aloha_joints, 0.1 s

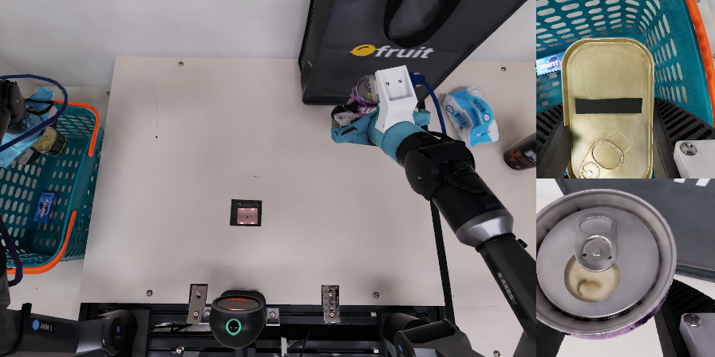R joints 12 85 -58 1 21 -1, 417 -183 310, 70 18 -69, 24 -97 -1, 57. L joints 15 107 -81 22 56 -65, 379 469 229, 14 36 -92, 94 -34 0, 53. Camera 126 -8 860, 26 -1 -96, 1 -100 1
[0.255, 1.870, -1.408, 0.384, 0.979, -1.127, 0.57, 0.213, 1.484, -1.006, 0.024, 0.359, -0.009, 0.60]

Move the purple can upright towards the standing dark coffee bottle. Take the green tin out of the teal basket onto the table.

[0.213, 1.826, -1.424, 0.373, 1.028, -1.076, 0.13, 0.178, 1.439, -1.002, 0.009, 0.401, 0.009, 0.17]
